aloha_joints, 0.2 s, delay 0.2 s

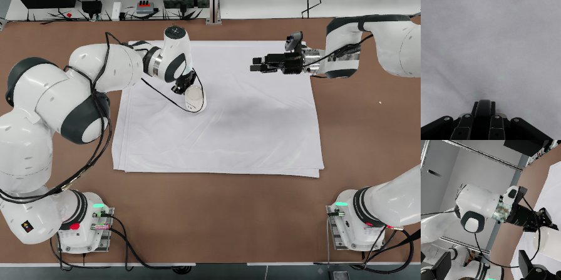R joints 18 13 -1 -131 103 103 -76, 472 -117 295, 0 100 -6, 37 -5 -93, 89. L joints -52 36 15 -104 -13 138 -76, 518 140 51, -1 1 -100, 72 -69 -1, 17. Camera -98 23 1035, 36 1 -93, -1 -100 -1
[-0.899, 0.636, 0.259, -1.815, -0.228, 2.400, -1.327, 0.19, 0.314, 0.227, -0.010, -2.290, 1.804, 1.794, -1.329, 1.00]

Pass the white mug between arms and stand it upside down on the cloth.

[-0.895, 0.648, 0.257, -1.793, -0.234, 2.401, -1.321, 0.00, 0.314, 0.229, -0.009, -2.286, 1.805, 1.791, -1.330, 1.00]
